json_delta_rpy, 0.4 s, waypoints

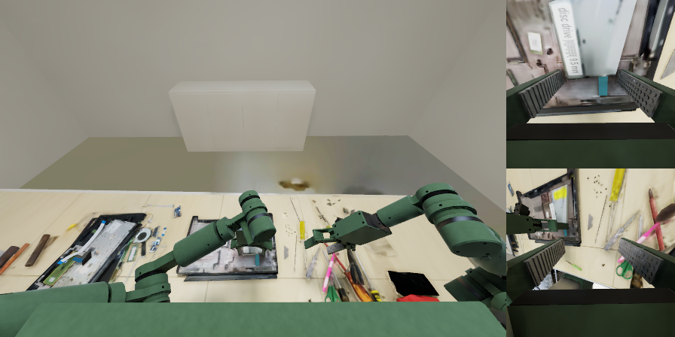R 359 -199 151, 9 45 -89, 0 -89 -45, 84. L 397 16 18, 1 0 -100, -5 -100 0, 84. Base. Camera 111 2 724, 75 1 -66, 0 -100 -1

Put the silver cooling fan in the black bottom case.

{"right": {"position": {"x": 0.0, "y": 0.0, "z": 0.1}, "grip": 1.00}, "left": {"position": {"x": 0.9, "y": 7.3, "z": 31.5}, "rotation": {"roll": 0.2, "pitch": 0.1, "yaw": 1.1}, "grip": 1.00}, "base": {"forward": 0.0, "left": 0.1, "turn_left": 0.0}}
